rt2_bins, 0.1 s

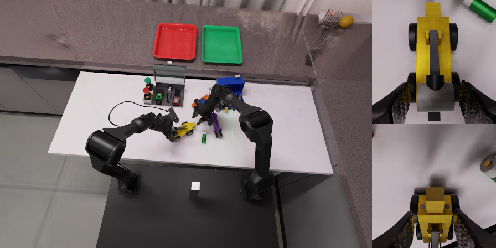R 321 -16 70, -22 41 -88, -86 -50 -1, 41. L 249 104 84, 25 -43 -87, -86 -51 0, 51. Camera -179 37 995, 46 0 -89, 5 -100 2

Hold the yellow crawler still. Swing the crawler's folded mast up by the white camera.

0 128 128 128 128 128 128 151 128 128 128 128 128 128 121
